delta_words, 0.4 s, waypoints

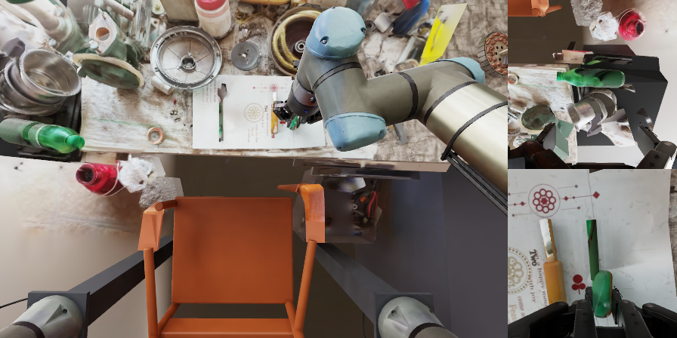R 114 596 180, -1 99 -11, 99 0 -12, 22. L -599 215 0, -1 89 46, -100 -2 2, 87. Camera 625, 0 100 8, 100 0 0

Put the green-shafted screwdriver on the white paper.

R down 4 near 1 tipnear 1 open 15
